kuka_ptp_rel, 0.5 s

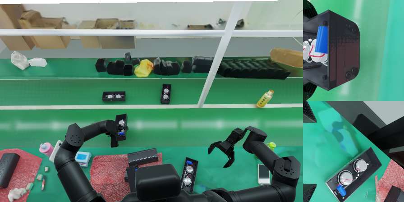R joints 60 -95 -37 -87 -22 -38 83, 282 -406 177, -34 37 -87, 83 55 -9, 108. L joints 73 145 40 -79 -34 -15 -18, 598 224 106, 44 -14 -88, 0 99 -16, 93. Camera -59 16 1244, 63 -4 -77, -7 -100 -1

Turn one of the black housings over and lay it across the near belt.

R: PTP_REL {A1 10.59, A2 -17.29, A3 -1.72, A4 4.52, A5 -0.05, A6 -3.87, A7 -6.12}
L: PTP_REL {A1 6.22, A2 5.65, A3 -2.86, A4 6.86, A5 -5.86, A6 5.79, A7 0.12}
L: GRIP(52.3)
